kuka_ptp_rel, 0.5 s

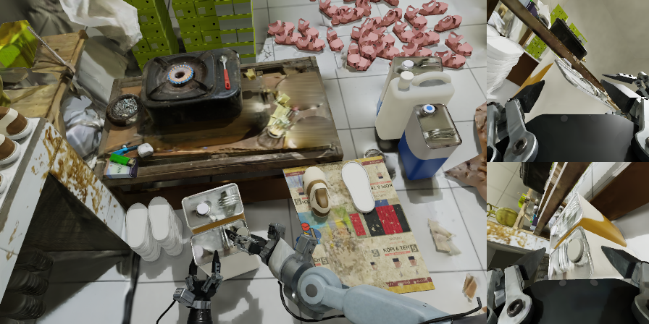R joints -27 56 -52 93 107 12 11, 491 95 255, 61 67 -42, 13 -61 -78, 101. L joints 82 -78 -14 -75 -64 -41 30, 442 190 239, 99 -4 16, -14 -72 68, 101. Camera 150 -8 1166, 53 8 -84, 1 -100 -9

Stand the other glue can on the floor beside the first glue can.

R: PTP_REL {A1 -0.49, A2 0.17, A3 -0.17, A4 -0.79, A5 -0.44, A6 -0.23, A7 -0.77}
L: PTP_REL {A1 -0.33, A2 0.42, A3 0.63, A4 0.90, A5 -0.70, A6 -0.34, A7 0.60}
